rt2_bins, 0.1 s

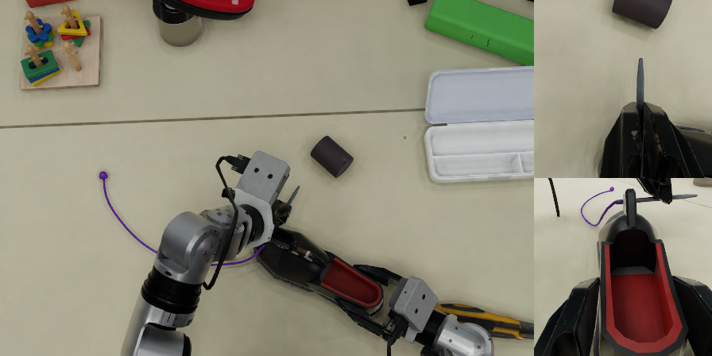R 250 -90 36, 53 83 -18, 85 -53 0, 49. L 356 -2 57, 43 -49 -76, -52 -82 24, 5. Camera 66 31 930, 36 -1 -93, -3 -100 0

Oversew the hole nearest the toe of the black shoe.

0 128 128 128 128 128 128 235 134 124 128 128 129 127 255
